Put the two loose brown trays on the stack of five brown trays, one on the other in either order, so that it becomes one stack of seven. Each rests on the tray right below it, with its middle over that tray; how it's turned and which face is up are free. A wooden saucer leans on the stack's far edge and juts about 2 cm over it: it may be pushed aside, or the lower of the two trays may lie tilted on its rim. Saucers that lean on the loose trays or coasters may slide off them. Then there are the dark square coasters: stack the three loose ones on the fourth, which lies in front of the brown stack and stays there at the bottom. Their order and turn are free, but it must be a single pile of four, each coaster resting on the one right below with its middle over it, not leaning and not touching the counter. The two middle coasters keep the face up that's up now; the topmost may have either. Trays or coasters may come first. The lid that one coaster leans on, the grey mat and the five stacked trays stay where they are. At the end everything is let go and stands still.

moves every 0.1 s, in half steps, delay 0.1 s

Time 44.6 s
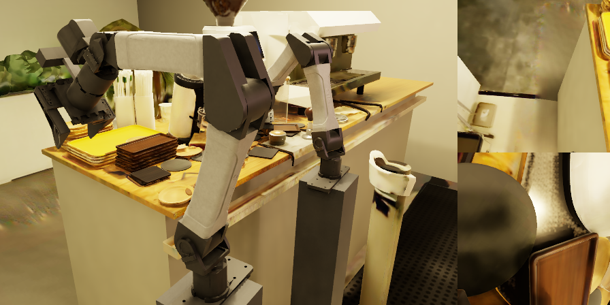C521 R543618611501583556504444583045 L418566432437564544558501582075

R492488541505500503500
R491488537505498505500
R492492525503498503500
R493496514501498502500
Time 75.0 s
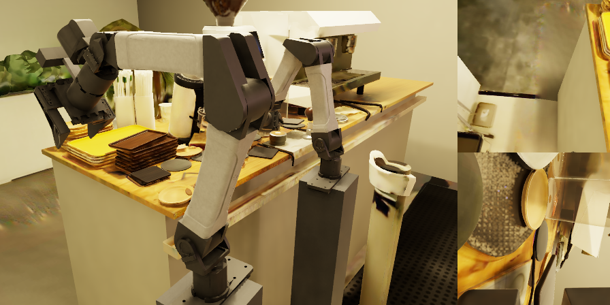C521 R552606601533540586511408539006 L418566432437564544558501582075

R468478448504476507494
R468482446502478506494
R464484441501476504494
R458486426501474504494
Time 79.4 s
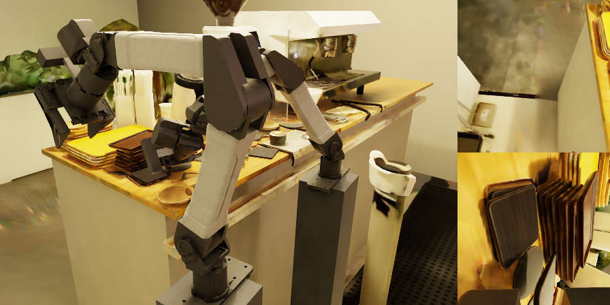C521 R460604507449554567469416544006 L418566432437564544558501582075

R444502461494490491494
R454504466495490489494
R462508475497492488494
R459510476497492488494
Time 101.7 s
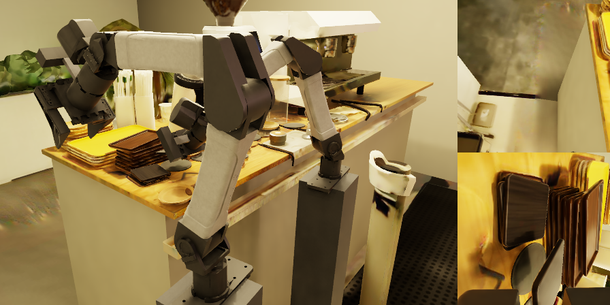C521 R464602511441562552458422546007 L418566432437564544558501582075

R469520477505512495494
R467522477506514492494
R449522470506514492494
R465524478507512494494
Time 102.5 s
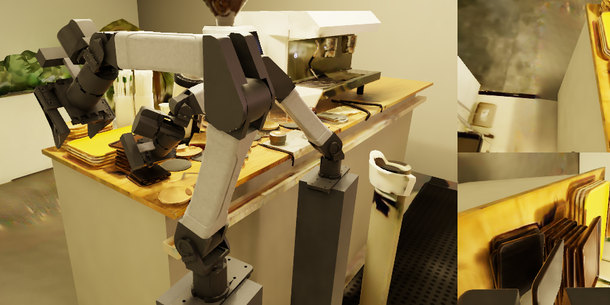C521 R446604501446563555460423550007 L418566432437564544558501582075

R493532498508508492494
R502526499509508494494
R506528507509506494494
R507530511507506496494
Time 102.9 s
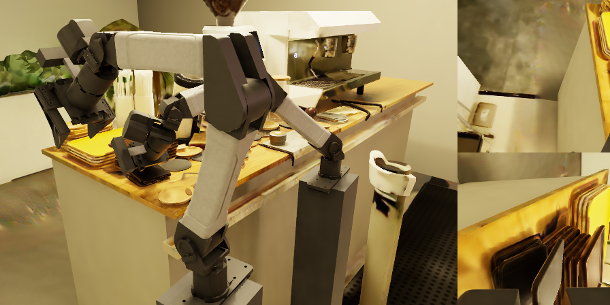C521 R443605500448564556460424550007 L418566432437564544558501582075

R503532512507506496494
R499534513508506498494
R495538514508506498494
R497534513506506498494
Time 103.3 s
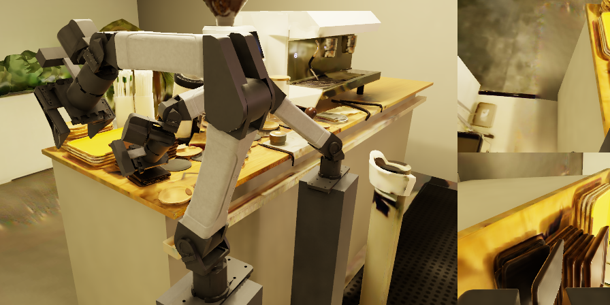C521 R443607500448565556459424550007 L418566432437564544558501582075

R497526511506504500494
R499518511504504501494
R499516511505504503494
R499516511504504501494
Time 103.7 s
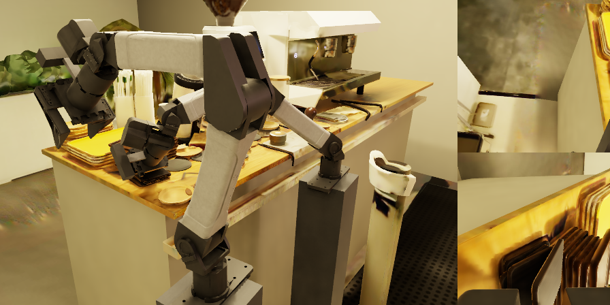C521 R443609500449565556458424550007 L418566432437564544558501582075

R501516510506504500494
R503516512506504498494
R503516510506504498494
R504514507
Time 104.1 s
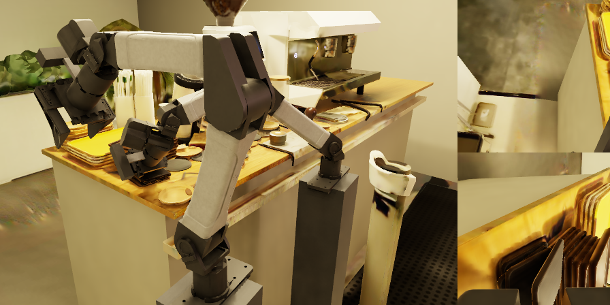C521 R442610500449564557460423549007 L418566432437564544558501582075

R503510503
R502504501
hold
hold
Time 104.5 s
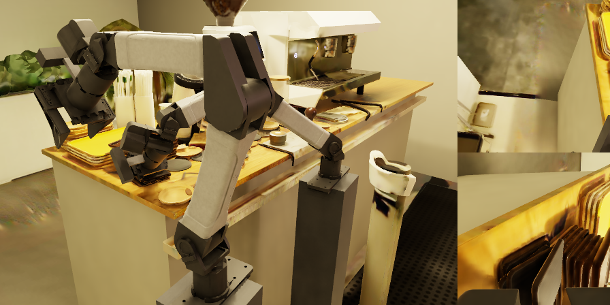C521 R442611501450563559460422548007 L418566432437564544558501582075

R501492502500500500536
R499480502500500500536
R499480502498500501531
R499482502498500501510
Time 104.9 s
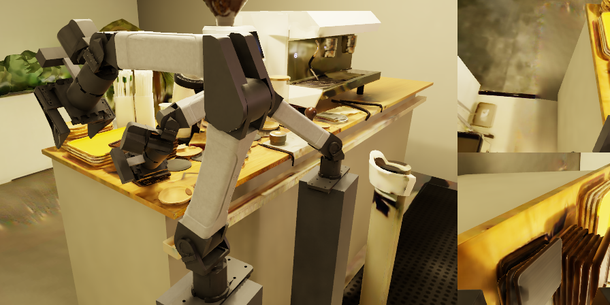C521 R442611502450563560460422548039 L418566432437564544558501582075

R512480482488500493500
R526478464479498485500
R548448446479498485500
R566426437482498488500
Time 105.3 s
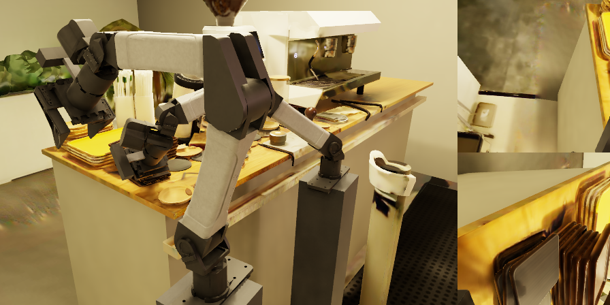C521 R443608501452565559459424551042 L418566432437564544558501582075

R582400444489496488500
R582360450488496495500
R558370468488498501500
R533400485489500505500
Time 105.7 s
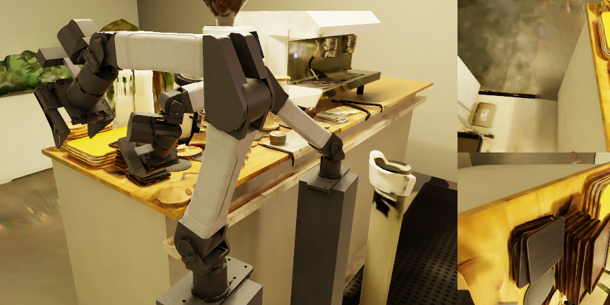C521 R453599494456569557453428551042 L418566432437564544558501582075

R523444492490500503500
R519476493493498498500
R515482494493498498500
R513482493493498498500
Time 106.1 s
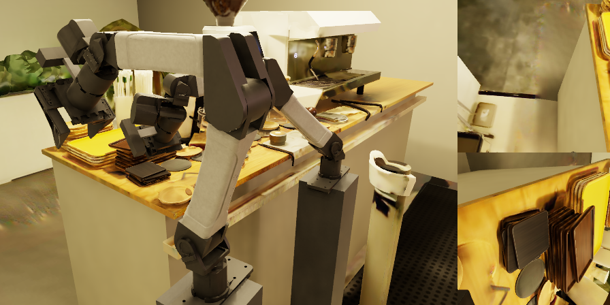C521 R455592494454569556455428553042 L418566432437564544558501582075

R511482493492498500500
R507480494492500502500
R503480497495500503500
R501488498
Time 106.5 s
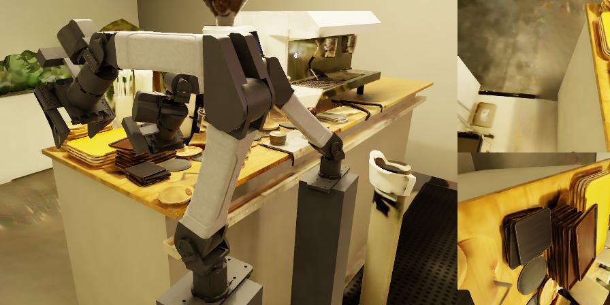C521 R456590493455571555454429554042 L418566432437564544558501582075

R498498499
R496502499
R496502499
R496502499
R496502499
R498502499
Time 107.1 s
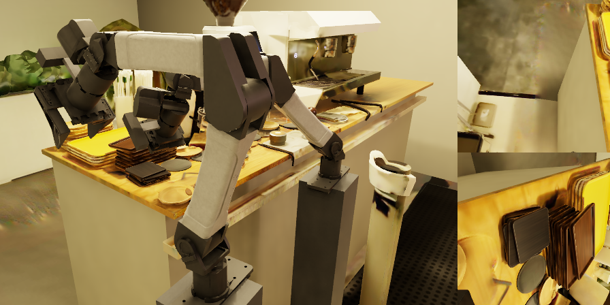C521 R457589493455571554455430555042 L418566432437564544558501582075

R498504499
R498506501
R498506501
R498506501
R500506500
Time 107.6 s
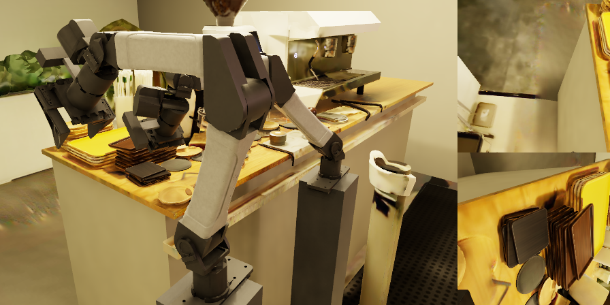C521 R456588493454571554455430555042 L418566432437564544558501582075

R500508500
R500508500
R501508502
R501508502
R501508502
R500508500
R500506500
R500506500
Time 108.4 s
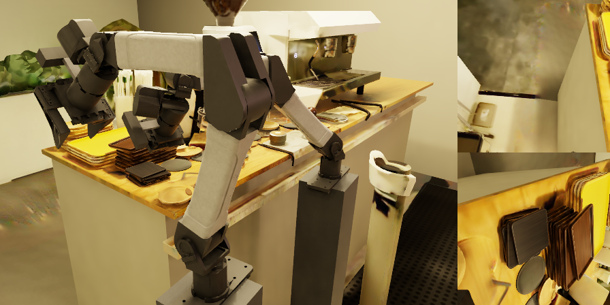C521 R456589493454571554455430555042 L418566432437564544558501582075

hold
hold
hold
hold
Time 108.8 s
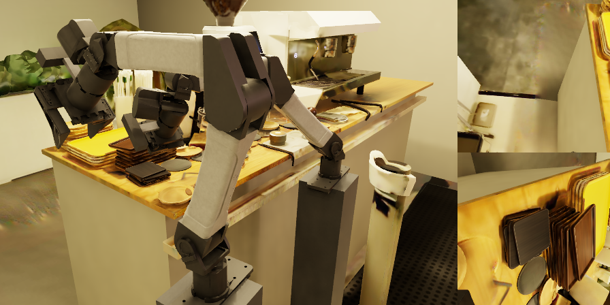C521 R456589493455571554455430555042 L418566432437564544558501582075

hold
hold
hold
hold
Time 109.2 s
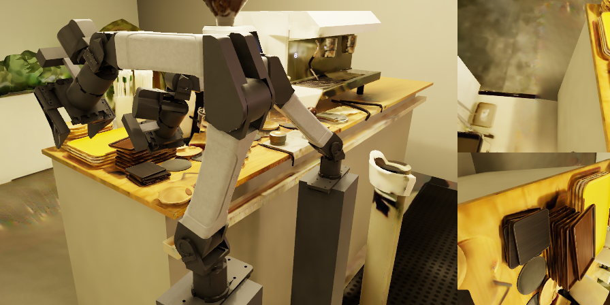C521 R456589493455571554455430555042 L418566432437564544558501582075

done
